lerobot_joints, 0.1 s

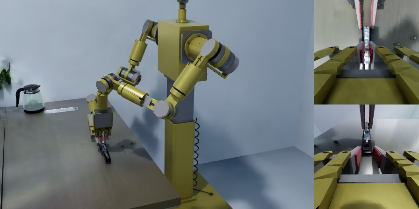R joints -66 91 -134 42 -79 48 -108, 476 34 17, 6 91 -40, 100 -6 0, 28. L joints -126 -93 140 -80 -38 91 40, 481 108 58, -3 -32 -95, -100 7 1, 11. Torso joints 233. Base. Camera 815 1782 872, -33 -88 -34, -94 35 0
{"right_j1.pos": -66.5, "right_j2.pos": 90.7, "right_j3.pos": -134.3, "right_j4.pos": 42.2, "right_j5.pos": -79.0, "right_j6.pos": 47.9, "right_j7.pos": -108.1, "right_grip.pos": 34, "left_j1.pos": -125.9, "left_j2.pos": -93.1, "left_j3.pos": 139.7, "left_j4.pos": -79.6, "left_j5.pos": -38.4, "left_j6.pos": 91.2, "left_j7.pos": 40.0, "left_grip.pos": 13, "t1.pos": 233.4, "forward.pos": 0.0, "left.pos": 0.0, "turn_left.pos": 0.0}

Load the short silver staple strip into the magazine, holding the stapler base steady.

{"right_j1.pos": -66.5, "right_j2.pos": 90.7, "right_j3.pos": -134.3, "right_j4.pos": 42.2, "right_j5.pos": -79.0, "right_j6.pos": 47.9, "right_j7.pos": -108.1, "right_grip.pos": 20, "left_j1.pos": -125.9, "left_j2.pos": -93.1, "left_j3.pos": 139.7, "left_j4.pos": -79.5, "left_j5.pos": -38.3, "left_j6.pos": 91.2, "left_j7.pos": 40.0, "left_grip.pos": 6, "t1.pos": 233.4, "forward.pos": 0.0, "left.pos": 0.0, "turn_left.pos": 0.0}
